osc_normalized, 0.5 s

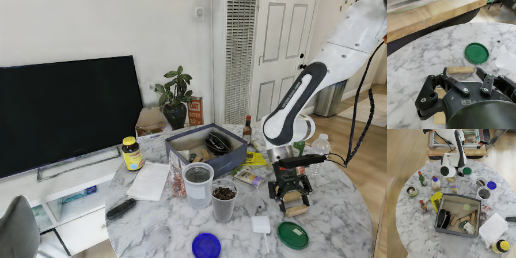R 348 20 20, -55 34 -77, 52 85 1, 89. Camera 247 571 577, 66 -60 -45, -69 -72 -5

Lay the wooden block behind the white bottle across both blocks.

[0.002, -0.001, 0.000, 0.008, -0.008, -0.004, -1.00]
